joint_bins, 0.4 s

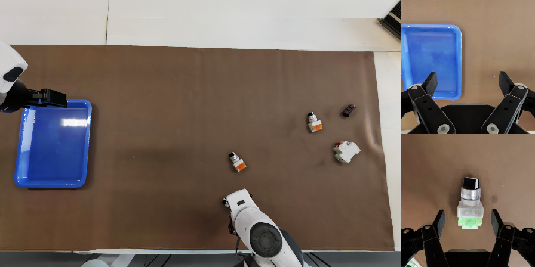R joints 25 -14 16 -157 7 144 -31, 294 -146 33, 0 1 -100, 93 -38 0, 69. L joints -1 2 -5 -94 0 103 -5, 603 378 320, 9 0 -100, 2 -100 1, 88. Camera 454 2 875, 14 -2 -99, 0 -100 2

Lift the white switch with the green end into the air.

128 133 128 127 126 134 129 200 128 128 128 128 128 128 128 255
